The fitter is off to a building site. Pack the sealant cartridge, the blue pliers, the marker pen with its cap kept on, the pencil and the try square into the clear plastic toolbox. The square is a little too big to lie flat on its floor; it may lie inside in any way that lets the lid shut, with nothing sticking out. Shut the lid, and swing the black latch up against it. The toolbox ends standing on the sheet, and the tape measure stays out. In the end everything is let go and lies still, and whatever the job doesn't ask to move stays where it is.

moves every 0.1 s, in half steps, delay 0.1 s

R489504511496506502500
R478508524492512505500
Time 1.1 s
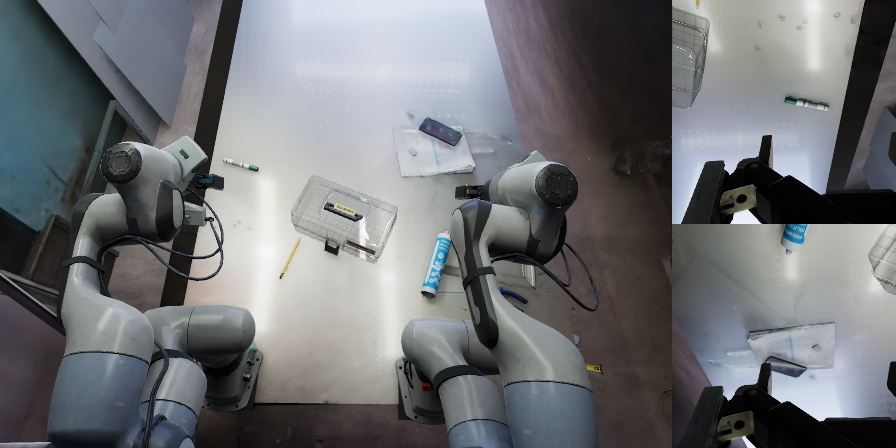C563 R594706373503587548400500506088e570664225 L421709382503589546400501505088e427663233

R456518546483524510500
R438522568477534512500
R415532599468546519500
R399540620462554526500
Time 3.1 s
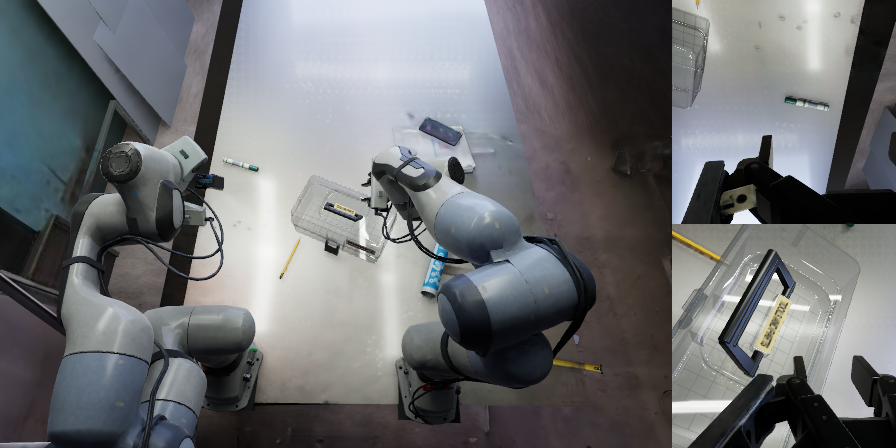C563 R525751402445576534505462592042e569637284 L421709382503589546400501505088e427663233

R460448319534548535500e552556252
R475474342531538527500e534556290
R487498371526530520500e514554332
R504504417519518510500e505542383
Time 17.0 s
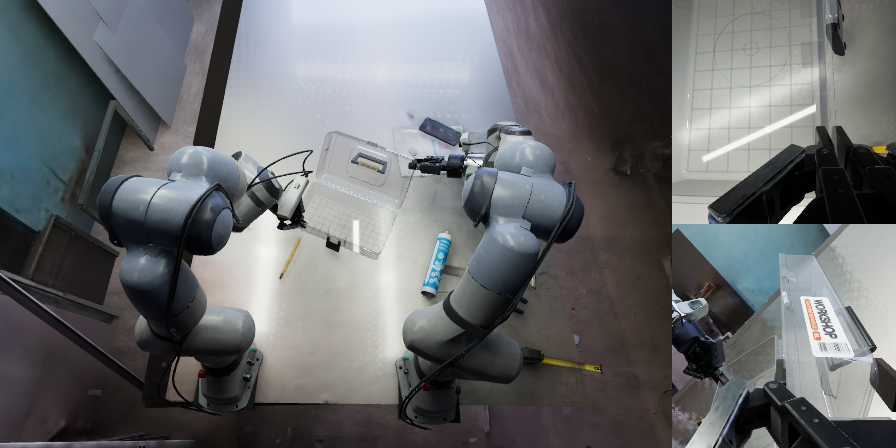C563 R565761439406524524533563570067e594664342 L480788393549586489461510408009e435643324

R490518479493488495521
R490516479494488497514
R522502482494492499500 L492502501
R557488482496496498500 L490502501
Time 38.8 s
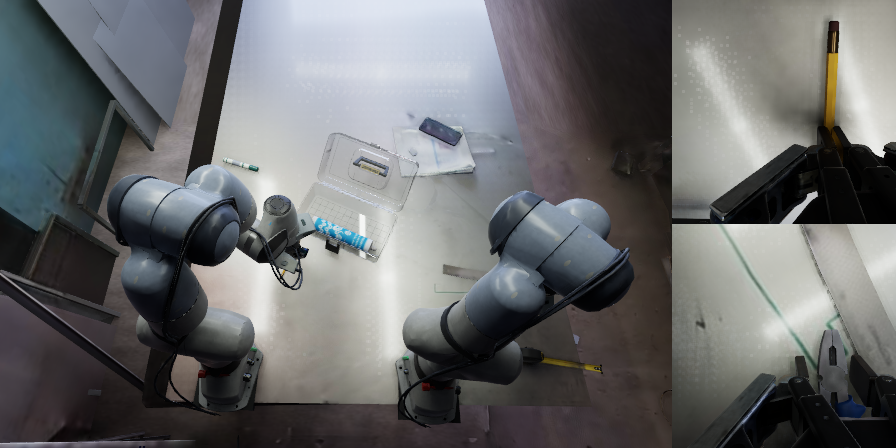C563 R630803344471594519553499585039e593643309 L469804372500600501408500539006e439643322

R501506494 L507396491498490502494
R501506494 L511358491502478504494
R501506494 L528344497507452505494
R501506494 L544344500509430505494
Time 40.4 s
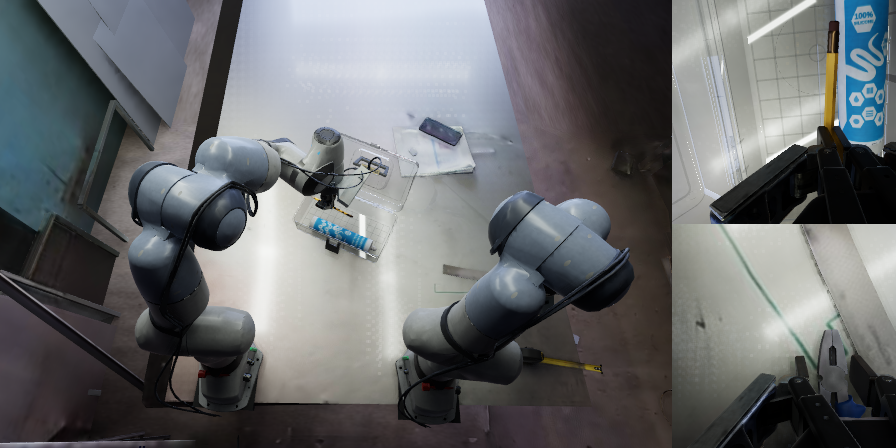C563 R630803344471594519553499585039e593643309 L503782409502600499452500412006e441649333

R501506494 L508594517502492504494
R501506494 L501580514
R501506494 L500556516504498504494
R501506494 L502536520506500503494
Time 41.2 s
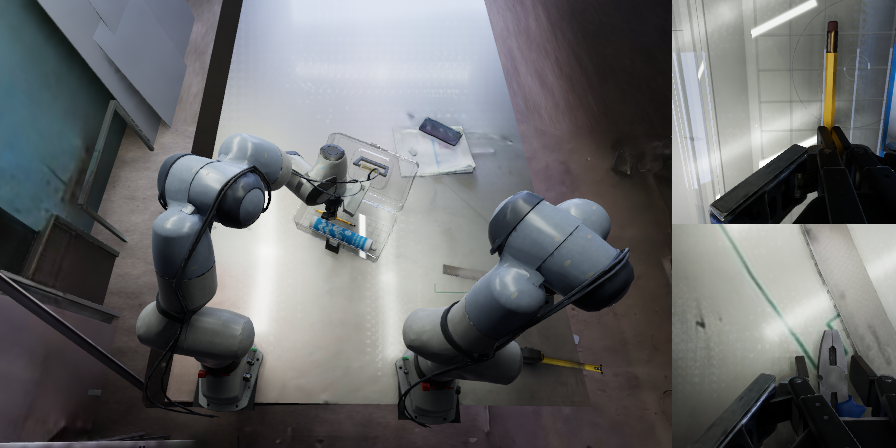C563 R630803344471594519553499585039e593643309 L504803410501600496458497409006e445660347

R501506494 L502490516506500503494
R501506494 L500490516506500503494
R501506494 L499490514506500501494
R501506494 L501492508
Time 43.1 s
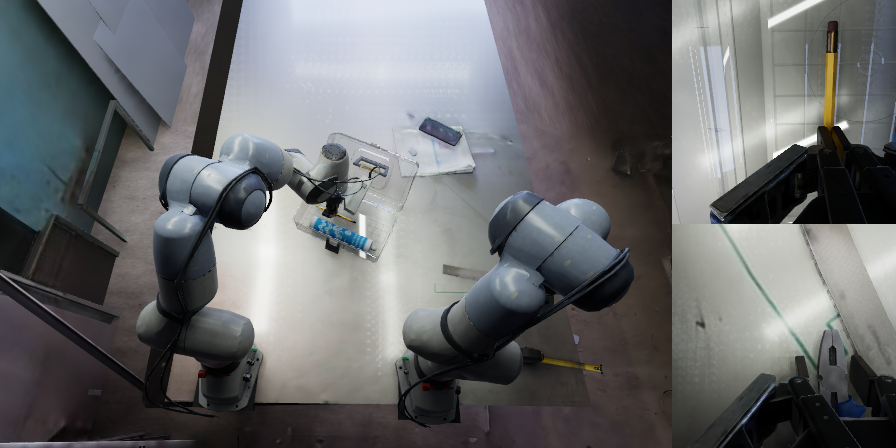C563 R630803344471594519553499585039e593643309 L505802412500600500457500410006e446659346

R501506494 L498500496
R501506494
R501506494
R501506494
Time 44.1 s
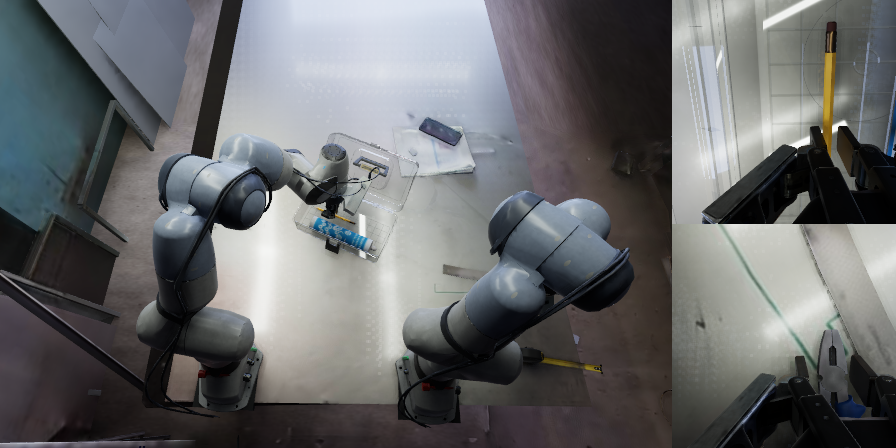C563 R630803344471594519553499585038e593643309 L504802412500600500457500410016e446658345

R501494494498500500462 L502406498
R497496488496500500478 L504378496
R497496488496500500478 L488376503
R497496488496500500478 L469384511
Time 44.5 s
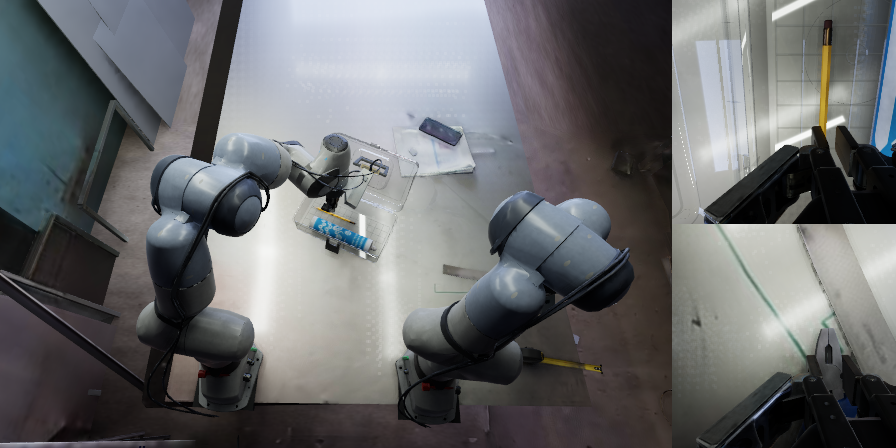C563 R630803345471594519553499585022e593643309 L504793413499600501459500409015e445655341

R504466483 L423422538496500496500
R514436477 L389460557496498496500
R500406496 L364488573495498494500
R476382524506504503490 L355504582493498495500
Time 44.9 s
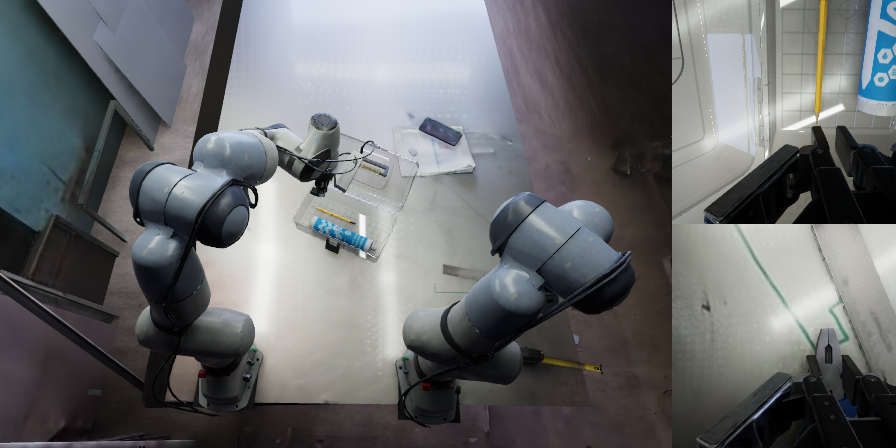C563 R633802342472595513551503586022e592642306 L492776420497600502460501408015e440648333

R420382570513504505490 L358510586493498493500
R375392599515502505490 L368508591495498492500
R342410610510498503490 L377510598495498492500
R326426609506496503490 L381516604495500492500
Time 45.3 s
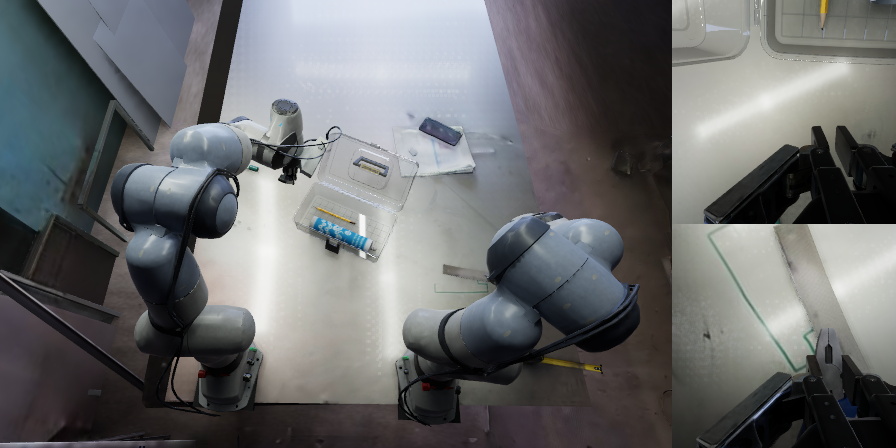C563 R627789351472595516552502585022e587638293 L467776431496600502463501407015e434649335

R323438600504496502490 L382522608493500491500
R330444591504496502490 L380526612493500491500
R331448585 L379526616493498491527
R329450581506500501490 L377524620495498490527
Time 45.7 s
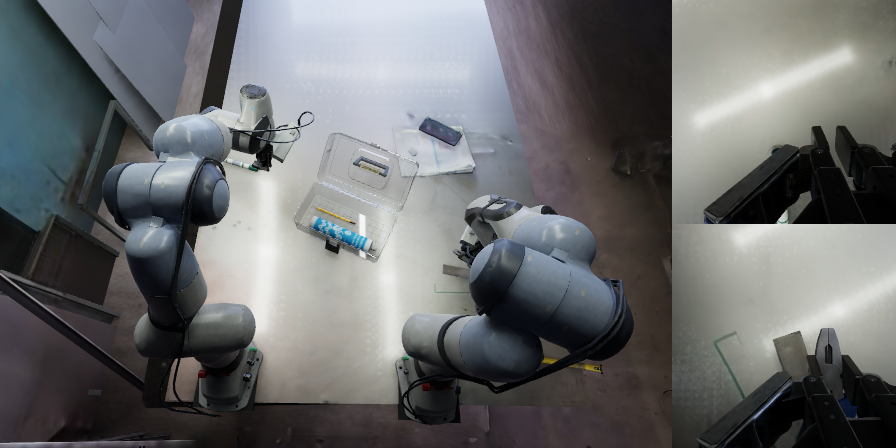C563 R605783366471595514549502587022e581637287 L448775442496600502465501406015e429651339

R326456571506500501490 L379520622495498490525
R321458566506500501490 L379516622495500490511
R321460562506500501490 L413542599495500490500
R321462560506500503490 L449570577497502488500
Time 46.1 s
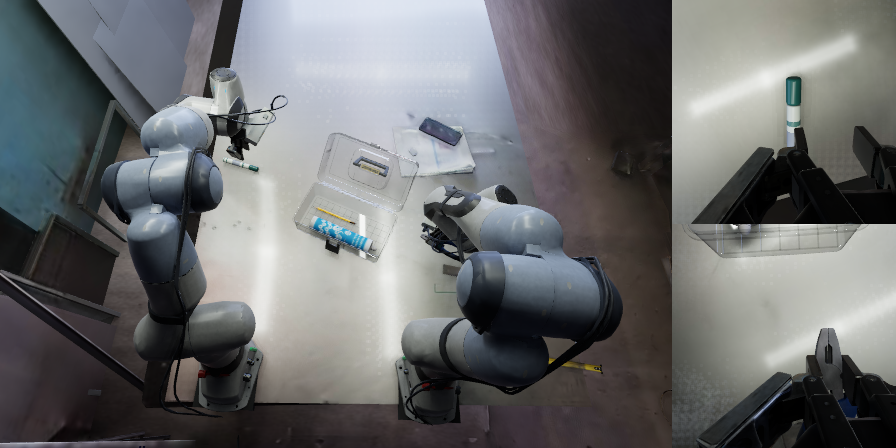C563 R577779378471595513546502589022e576637288 L423775458495600501468500405042e423659348

R323466563504502504490 L487570550497504488500
R326474567504502504490 L507558533497504488500
R328482573502502502490 L515536527499504490500
R327492579500500502490 L515518527499504492500
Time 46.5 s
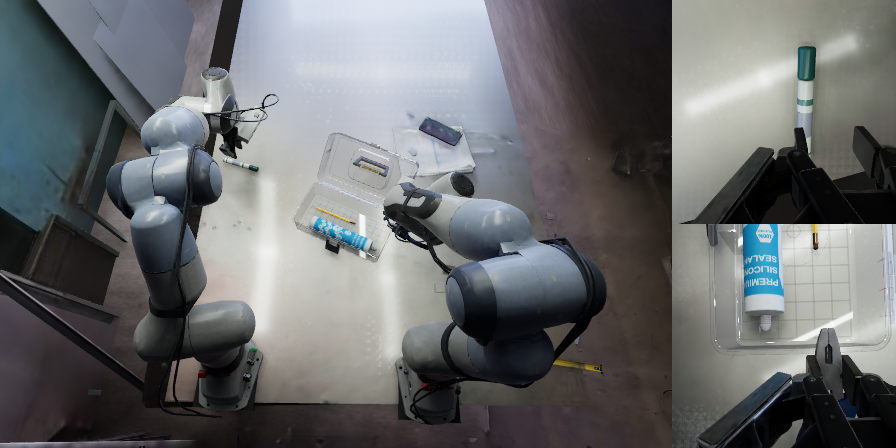C563 R550775386470594515544500590022e572637291 L418781463496600499469498405042e420666354

R328498587 L514512525501504492500
R330500593500500502490 L514514523499504492500
R350520591 L510518517499504492500
R368538587 L505518512497504494500
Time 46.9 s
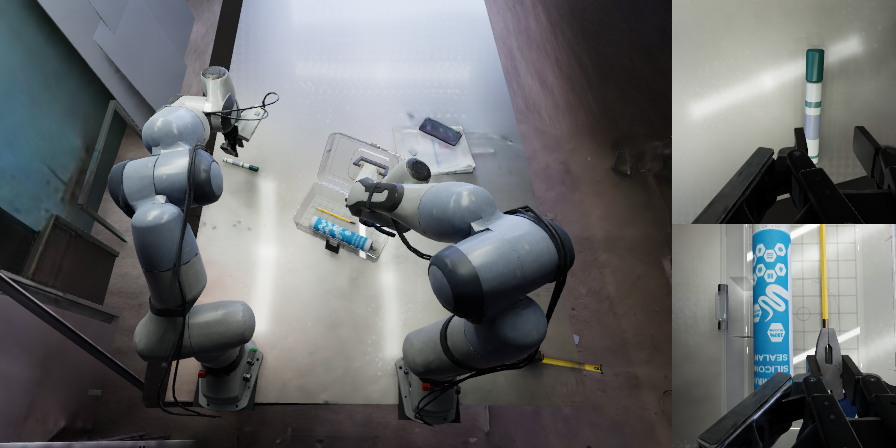C563 R524775396469594515543500590022e566639303 L419781465498600500468500405042e420667355

R414574565 L503512506
R452600543 L500504502
R480600526
R492584517 L500492496
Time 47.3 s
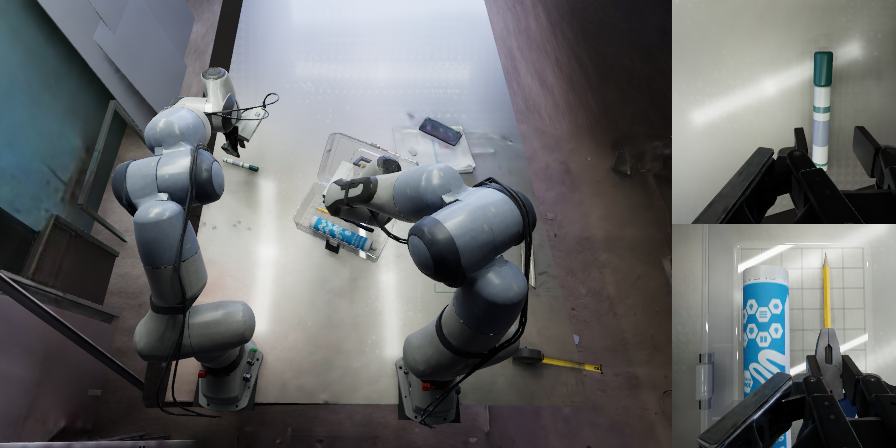C563 R511787404470594514543500590022e560646319 L419784467500600499467499406042e420670358

R494556517 L502492496
R494534519 L501496494
R493510515 L499496494
R493496513 L497496494
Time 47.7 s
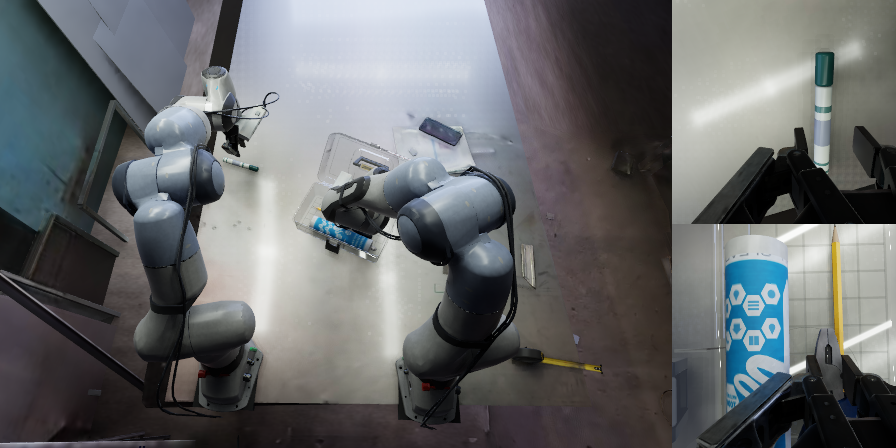C563 R511799404471595513544501590022e558652329 L420784467500600499467499406042e420670358

R491484511 L497496494
R493484509 L497496494
R493484509 L499496494
R495484509 L499496494
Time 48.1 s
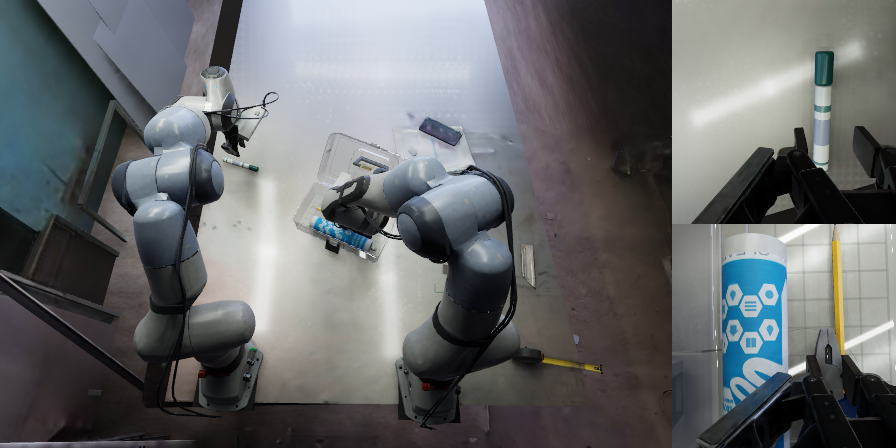C563 R511800405470594514544501590022e558653331 L419784467500600499467499406042e420670358

R495486509 L501498494
R499488506 L501498494
R500490504 L499500494
R502492500 L499500494
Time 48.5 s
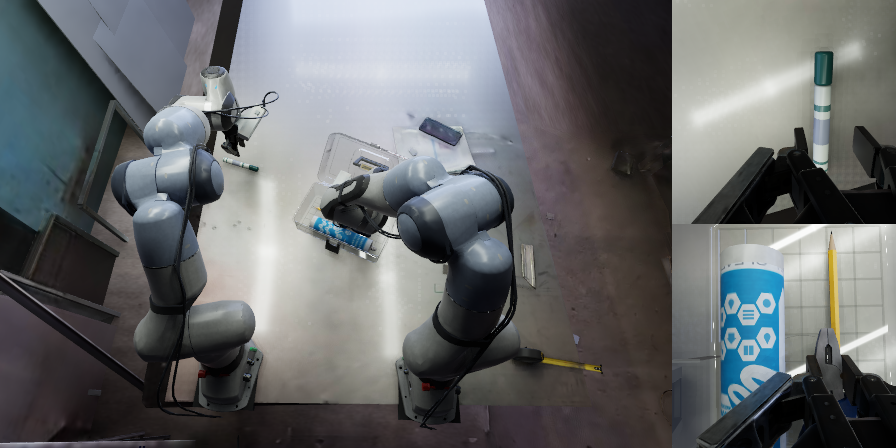C563 R510799406469594515544500590022e558653331 L419783467500600499467499406042e420669357

R502494498 L500502496
R502494498
R502494496
R502494496
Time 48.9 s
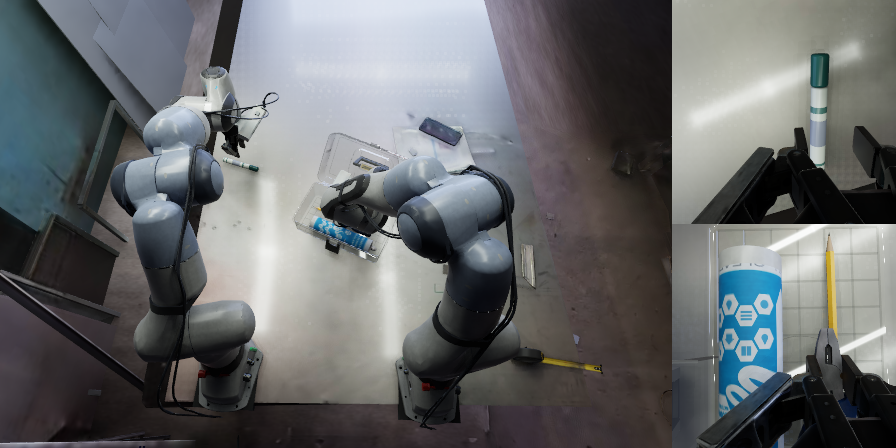C563 R510799406469594515544500590022e558653331 L420783466500600499467499406042e420669357

R502494496
R502496496
R502498496
R501500494
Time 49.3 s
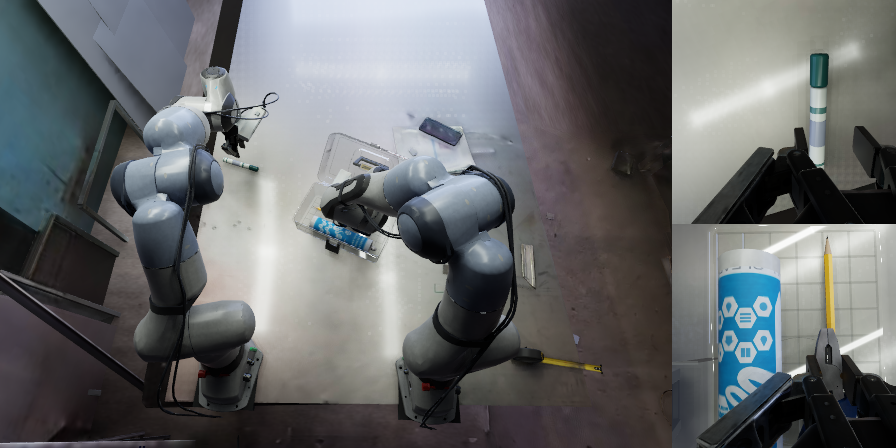C563 R510798407469594515544500590022e558652330 L419783466500600499467499406042e420669357

R503500494
R501500494
R502500496
hold
hold
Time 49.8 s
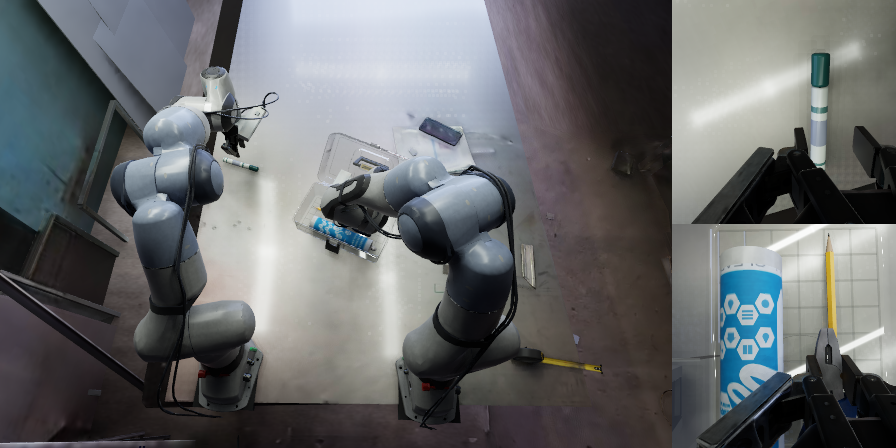C563 R511798406469594515544500590022e558652330 L419783466500600499467499406042e420669357

hold
hold
R500500498498498500514 L490516501
R500500498498498500509 L480532502
R500470500498498500509 L474558503500502500500
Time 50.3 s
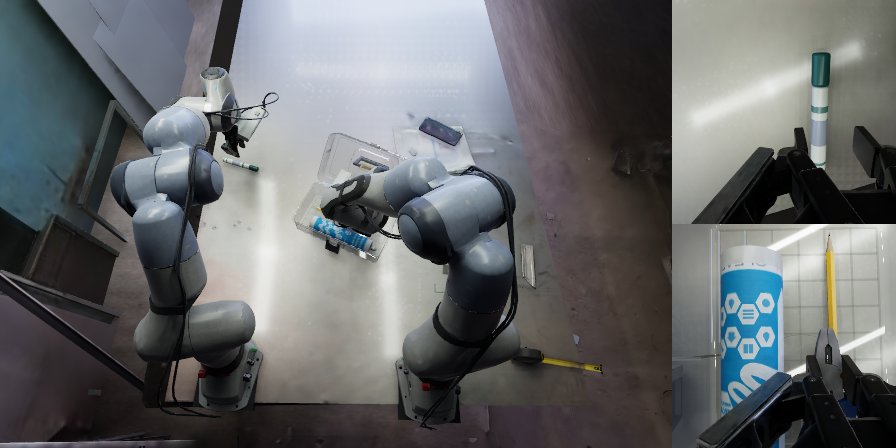C563 R511798406469594515544500590022e558652330 L419783466500600499467499406042e420669357

R500442500 L470580505
R502410500 L478586506
R506388497 L489586509
R540400478499500494500 L497574510
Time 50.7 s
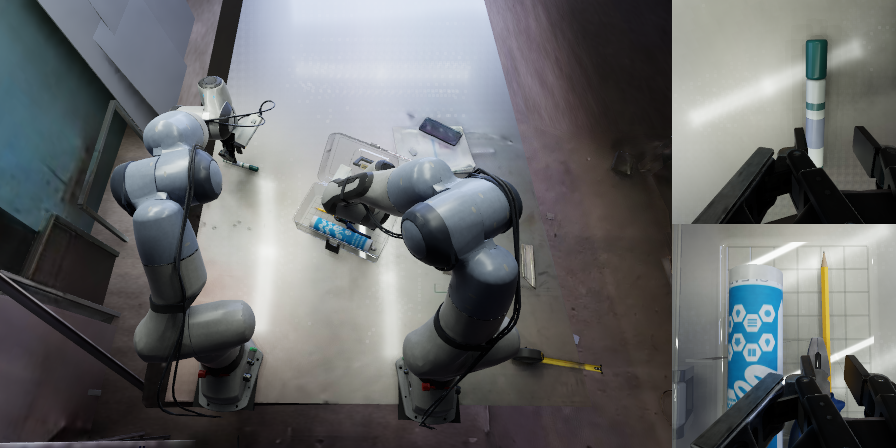C563 R510792407468594514542501591031e559649326 L416791465500600499466499406042e418671359

R577420460497498492500 L499562512
R623456440495496488500 L499546514
R652480429494494484500 L497536514
R670494425494490484500 L498524516
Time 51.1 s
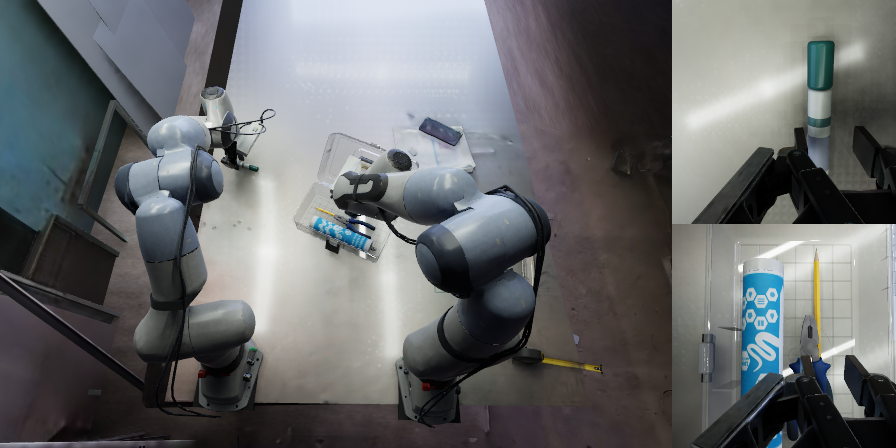C563 R516778404468594514541501591031e563642312 L415800464501600499467500406042e417676361

R672498425494488484500 L498518516
R670496427494488484500 L498514516
R666492430496488484500 L498512516
R664488430497488486500 L498512516
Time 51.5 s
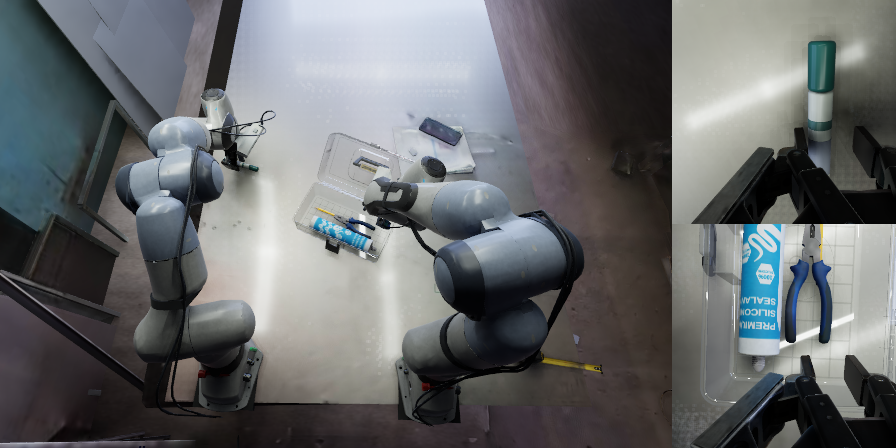C563 R544777392475596509537501593031e570638299 L415802464501600499467500406042e417677362

R664488430497488486500 L498512516
R664486430497486486500 L498512516
R664486432499486486500 L499510514
R664486432499488486500 L501506510
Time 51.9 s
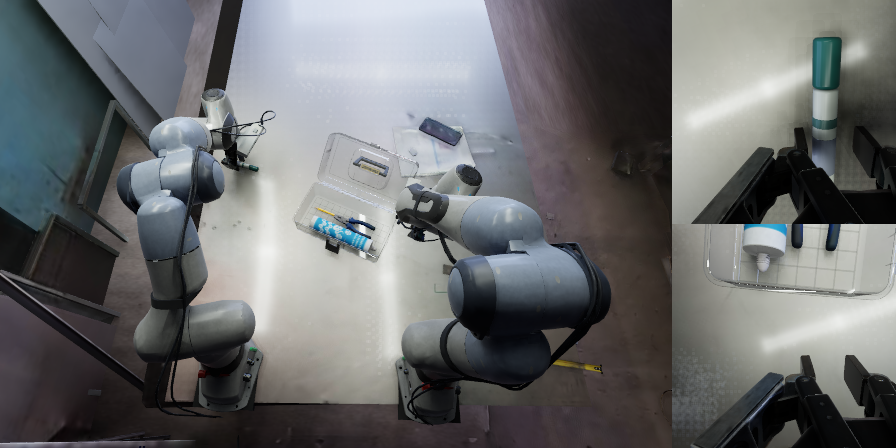C563 R569776381480598505533501595031e574637288 L415803465501600499466500406042e417678362

R664486434499488486500 L500502504
R664486434498488484500
R664486434498488484500 L496494496
R664488434496488484531 L495494494
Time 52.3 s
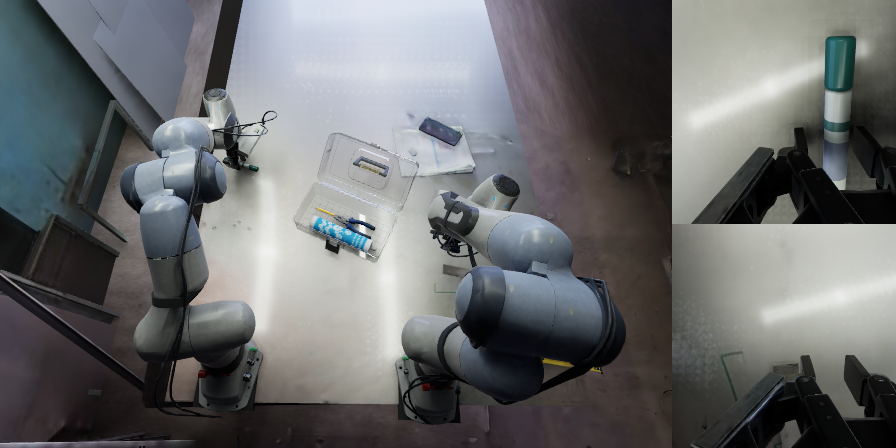C563 R590775372485599504528501596031e575637281 L416804467501600500466500406042e418679364

R664488434497488486531 L497496492
R667488436497488486530 L499496492
R669486437496486484517 L499496492
R673484439496486484505 L499496494
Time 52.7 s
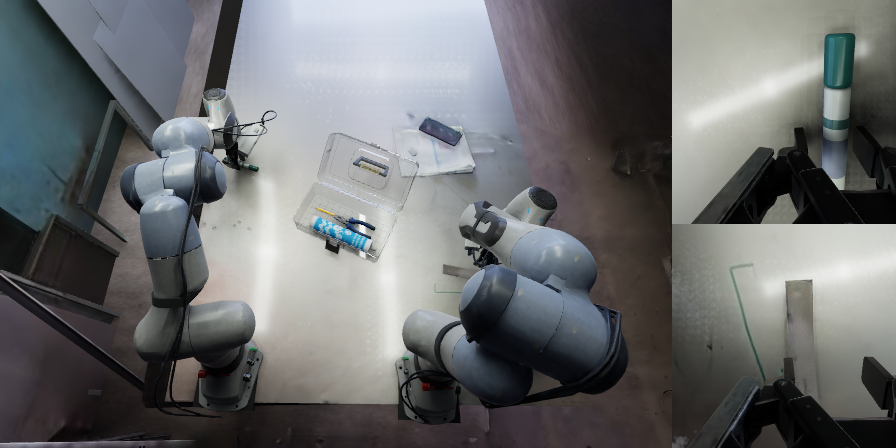C563 R613774361491600502524500597057e575637277 L415804467501600500466500406042e418679364

R675484441496488484500 L500496496
R638514456495490486500 L500496496
R604546472493492491500 L500494496
R565552492493494493500 L500494496
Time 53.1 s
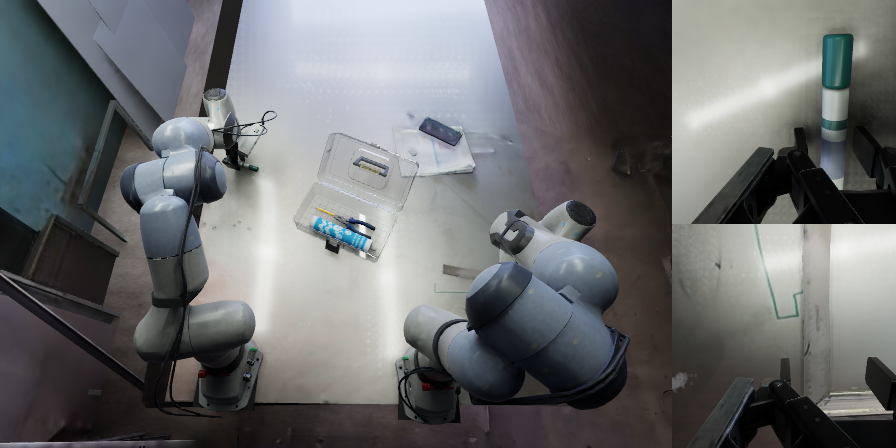C563 R636772350496600503519498598062e576637276 L415804467501600499466499406042e418679364

R549546503493494493500 L500496496
R541530508493496493500 L500496496
R537516510495496492500
R535508513497496492500 L502500496
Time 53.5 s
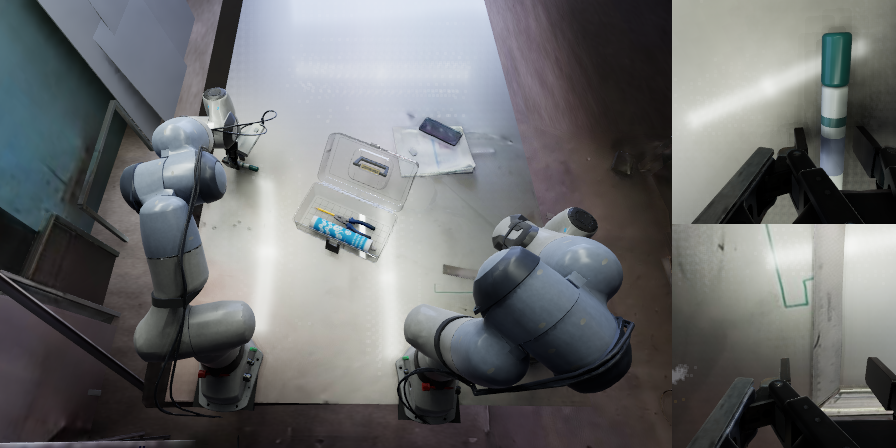C563 R639777348497600501518499598062e580637281 L415803467500600499466499406042e418679363

R533506513497496492500 L502502496
R529508509497496494500 L502502496
R521510506
R512510503
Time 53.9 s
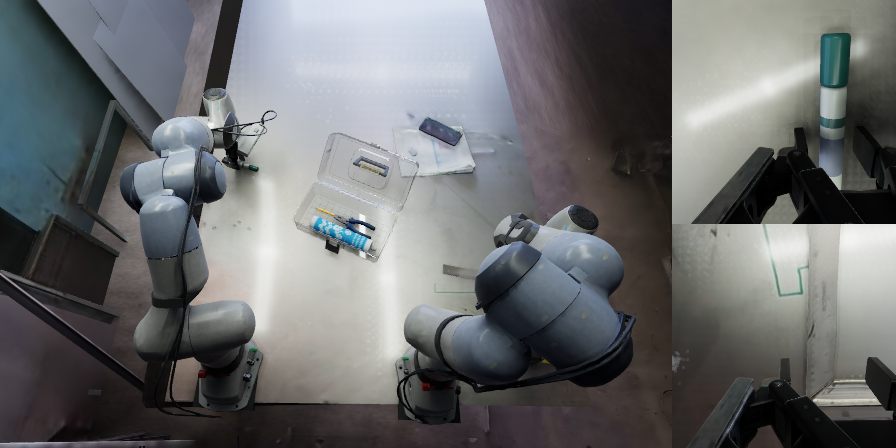C563 R642777350499600501517499599062e580637282 L415803466500600499466499406042e418679363

R504506502
hold
R496496500
R496494498
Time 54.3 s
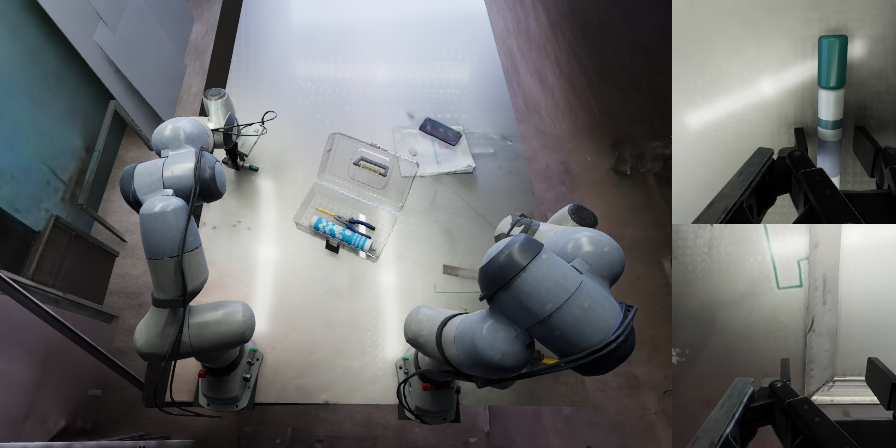C563 R644779350500600500516500599062e582637286 L415803466500600499466499406042e418679363

R496494498
R496494498
R496494498
R496494498
R496494498
R496494498
R496494498
R496496496
R494498497
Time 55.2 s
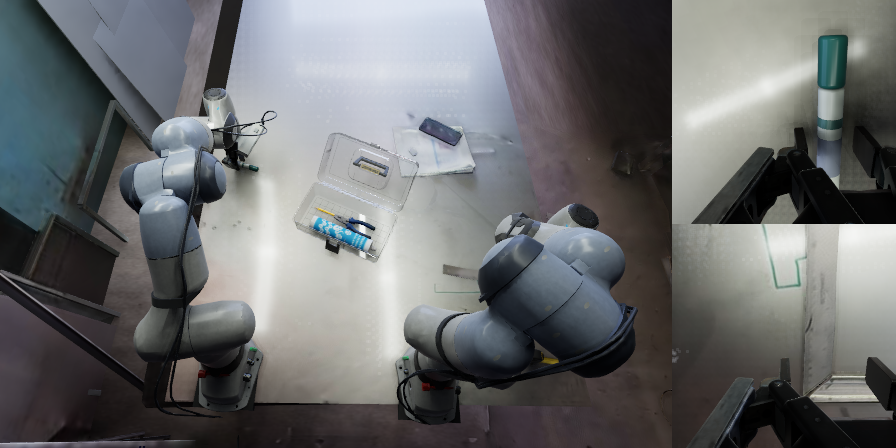C563 R644778351500600500516500599062e582637285 L415803466500600499466499406042e418679363

R493502495
R493502495
R496502496
hold
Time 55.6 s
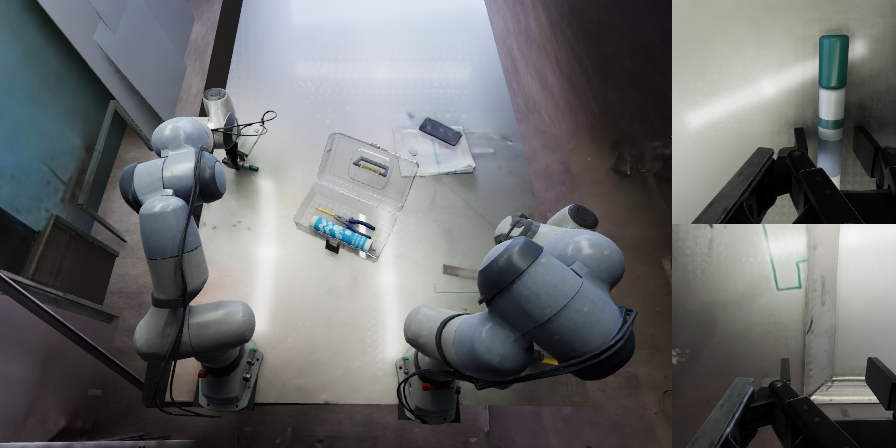C563 R643778350500600501516500599062e582637284 L415803466500600499466499406042e418679363

hold
hold
hold
R505524506 L500500500500500500460
R509548509 L500500500500500500460
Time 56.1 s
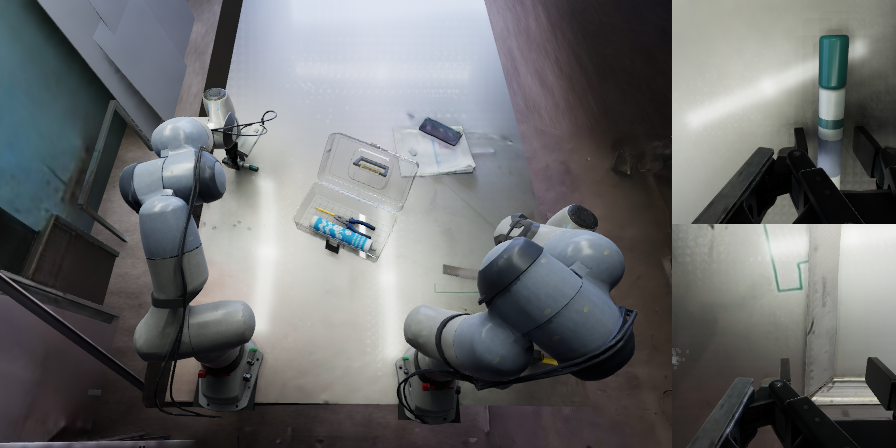C563 R643778350500600500516500599062e582637284 L415803466500600499466499406042e418679363

R514584517 L500502500500500500460
R518618522 L500502500500500500478
R518630520 L500502500500500500483
R517630514494502501500 L500502500500500500483
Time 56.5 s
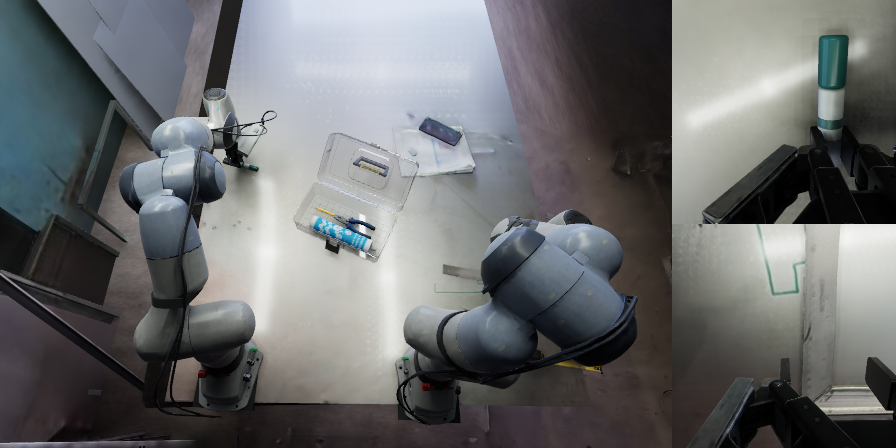C563 R643785351499600503516497599062e585638291 L415803466500600499466499406017e418679363

R519610512492502499500 L500474500500500500483
R519588514494502499500 L500444500
R518564516 L515414492
R516548517 L530390479
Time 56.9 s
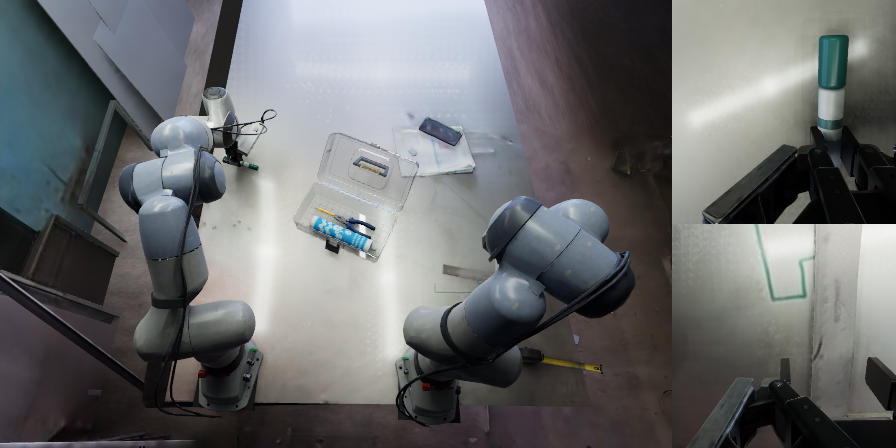C563 R643799351499600500516500599062e591642306 L415801467500600500466500406017e418677362

R513536513 L571398449498502500490
R513532509 L607414423496504500490
R513528507 L635434402496506500490
R513526507 L647444395496506500490
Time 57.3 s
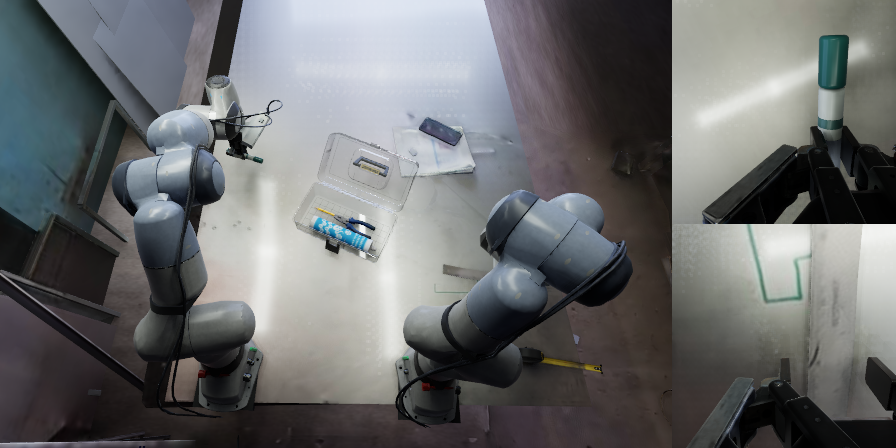C563 R644801352499600500516500599062e593643310 L425787463500600501465501406017e421668356

R513526507 L647450395
R513524507 L639452398498504500490
R513524507 L635454400
R513524507 L633456401500502500490
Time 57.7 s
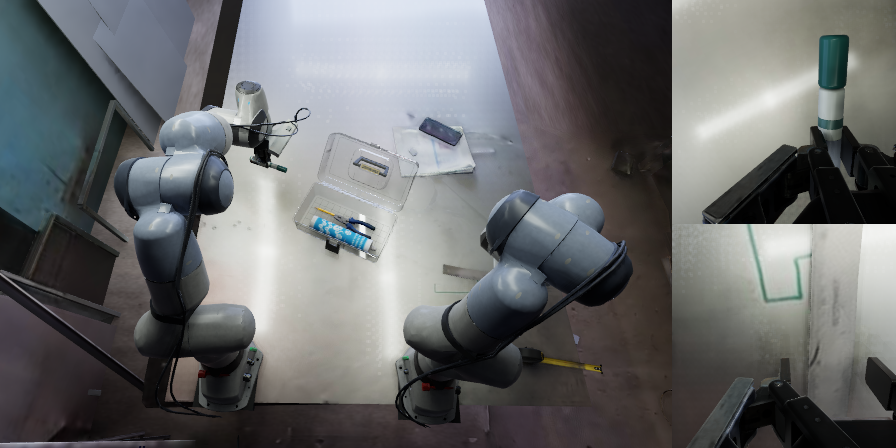C563 R644801352499600500516500599062e593644311 L448781449500600499461499408017e429658347

R511524505 L633462401
R506522501 L633466401502502498490
R504514500 L631472399
R502506500 L631478397500502498490
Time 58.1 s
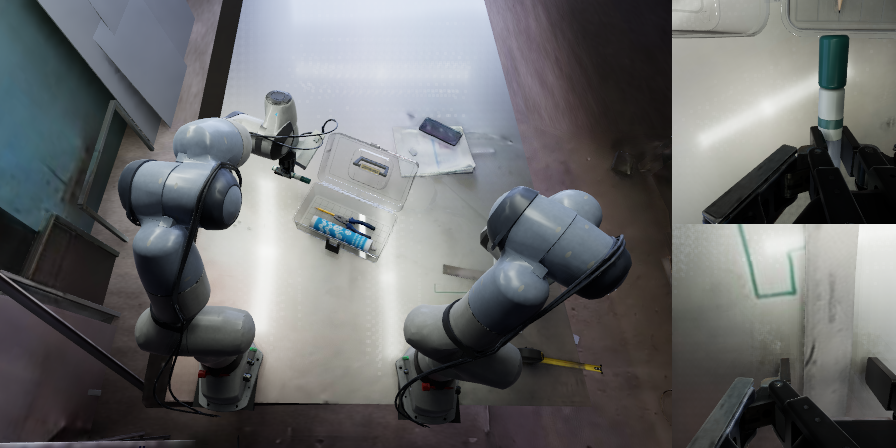C563 R645804353500600500516500599062e595645314 L470777435499600499459499409017e436651338

L628486395500502498490
R496496498 L630490395500502498490
R496496496 L612514409502502496490
R496496496 L591538423
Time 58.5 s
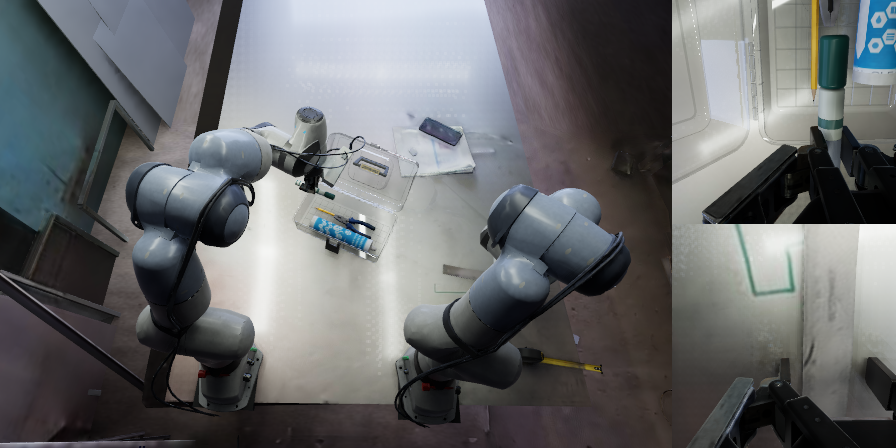C563 R646805353500600500517500599062e595646315 L490776419499600499457499410017e441648332

R496496496 L552570455
R496496496 L522594480
R496496496 L504594502
R496496496 L499588514
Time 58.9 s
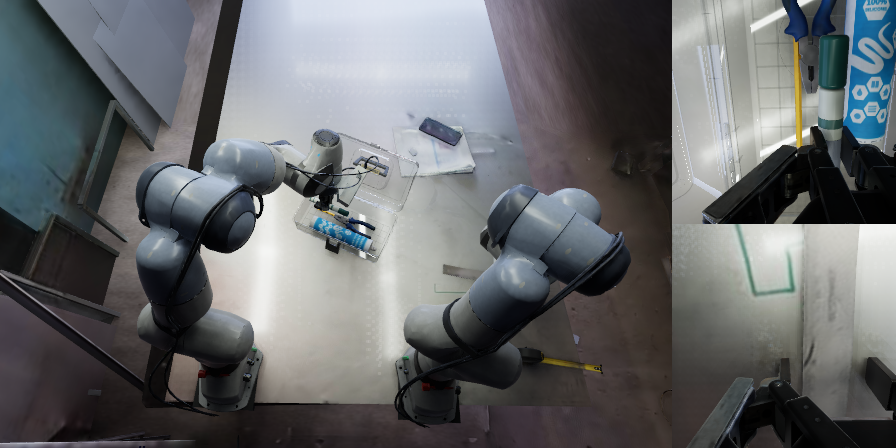C563 R646805353500600500517500599062e595646315 L499783409500600500456500410017e444648331

R496496496 L500572520
R496496496 L504558520
R496496496 L506536522
R496496496 L508518521
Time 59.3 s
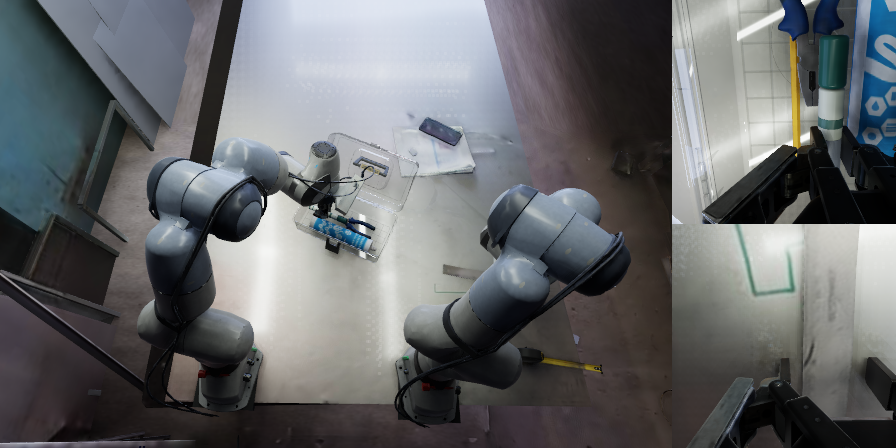C563 R646805353500600500517500599062e595646315 L498795408501600499456500410017e446652338

R496496496 L508506523
R496496498 L506502524
R496496498 L506502525
L504502524
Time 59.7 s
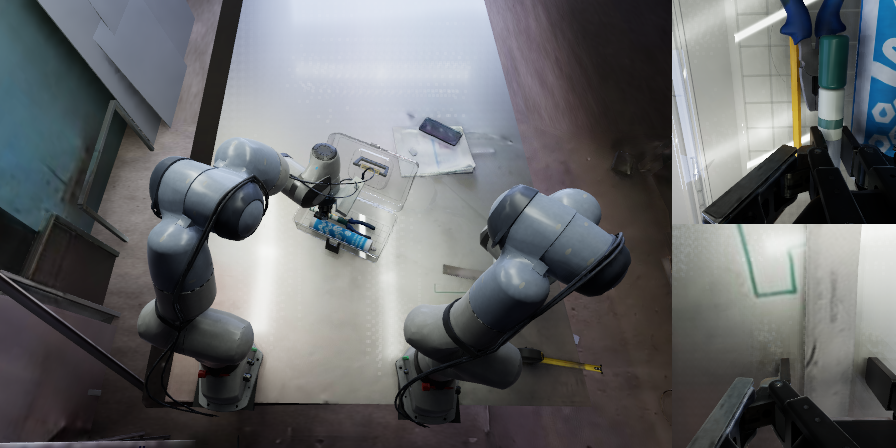C563 R645805353500600500517501599062e595646315 L499797408501600499456500410017e446653339

L504504520
R502496502 L505506514
R502498504 L503508506
R502498502 L500506502
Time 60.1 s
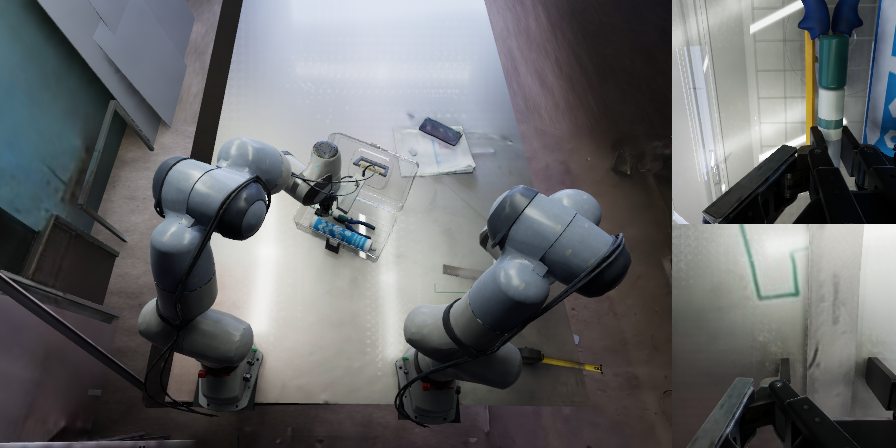C563 R645805353500600500517500599062e595645314 L499797411501600501457501410017e447654339

hold
L498498496
L498496496
L498496496
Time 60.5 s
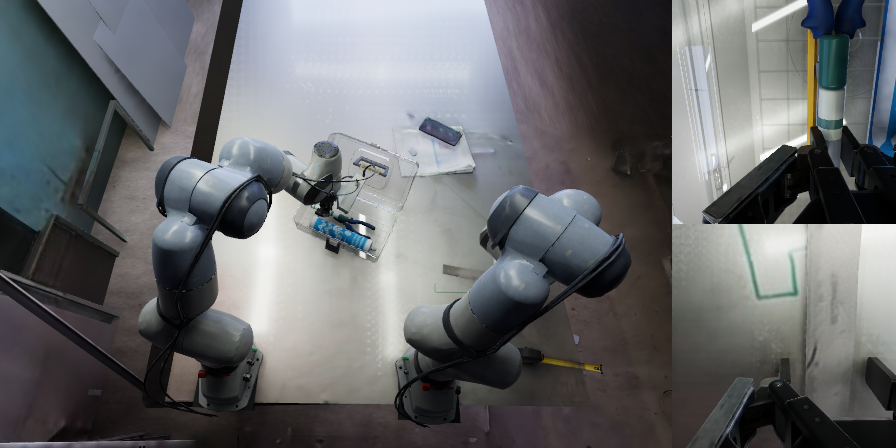C563 R645804353500600500517500599062e595645314 L499798411500600500457500410017e448655340

L498496496
L500496496
L500496498
L500496498
L500496498
R502502502500500500460 L500496498500502500514
R500502502500500500460 L500494498500502500509
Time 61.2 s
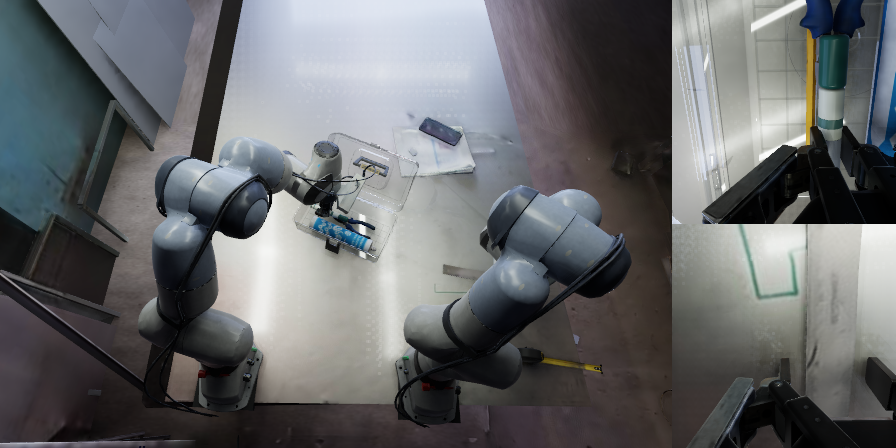C563 R645804353500600500517500599061e595645314 L499798411500600500457500410017e448655340

R500502502500500500460 L500468498500502500509
R500504500500500500460 L500442498
R500506498498500500463 L500408498
R500506498498500500463 L500384496
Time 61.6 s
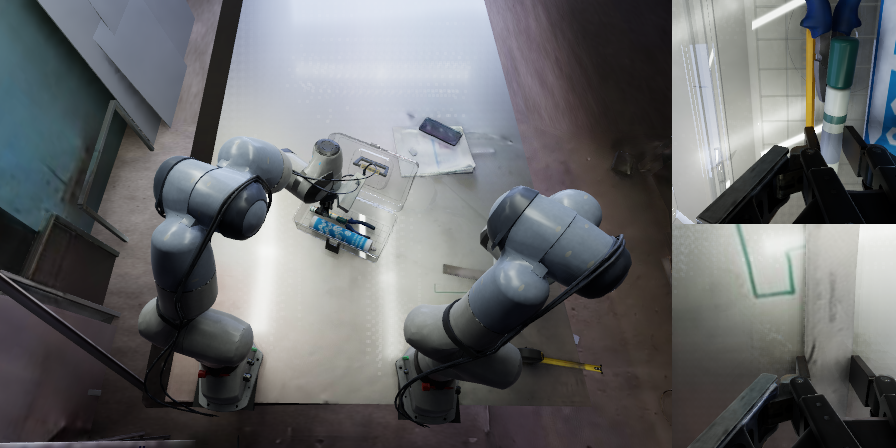C563 R645804353500600500517500599037e595645314 L499795412499600500457500410026e447653338

R500480498498500500463 L470388483495490490500
R500456498 L441400472492478483500
R496426500 L395426458489464471500
R493400507 L362448445489456465500
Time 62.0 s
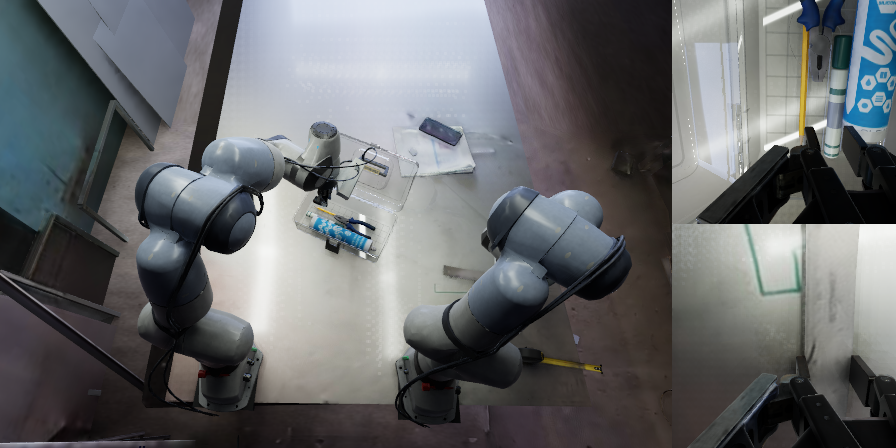C563 R645803352499600498516502599037e594644312 L497779412502600499463500407026e443647329

R444390524500504500490 L341458435492450461500
R397392532498508500490 L337460431496446460500
R353402538496510500490 L337458433502444462500
R331412539494510501490 L341456437506442463500
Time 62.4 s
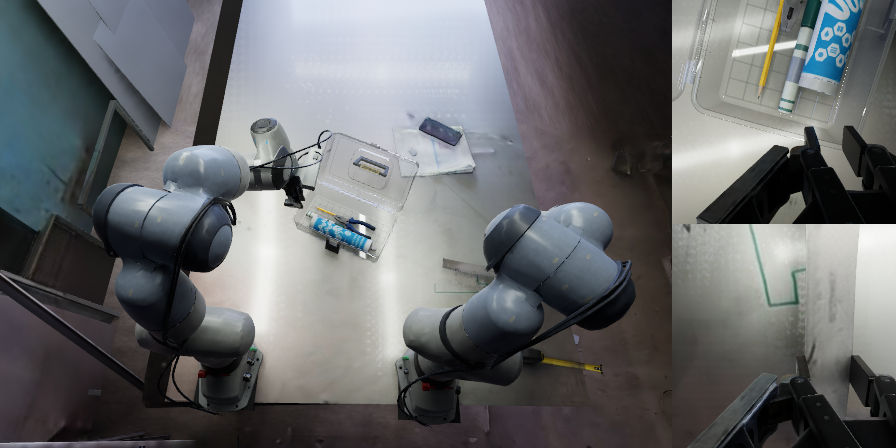C563 R642792353497600495517505598037e589640301 L478773406520598494485497401026e436641317

R325422537492508501490 L347454438508444463524
R333426534492508499490 L354454440510444463524
R338434532492510499490 L378460448511454469522
R337440534492512499490 L403466457512462475508
